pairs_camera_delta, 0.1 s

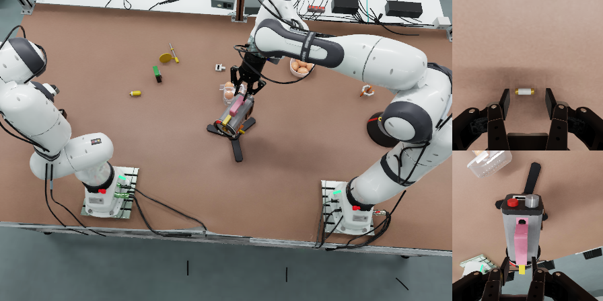R 55 -205 1094, -28 69 67, 84 51 -18, 36. L -790 -139 1386, -1 35 94, 100 0 1, 52. Camera 1276, 1 -36 -93

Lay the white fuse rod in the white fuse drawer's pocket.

R: position x=+0 y=+0 z=+0 grip=+1 | L: position x=-3 y=+3 z=+7 rotation rx=-0.7 ry=-0.2 rz=+0.1
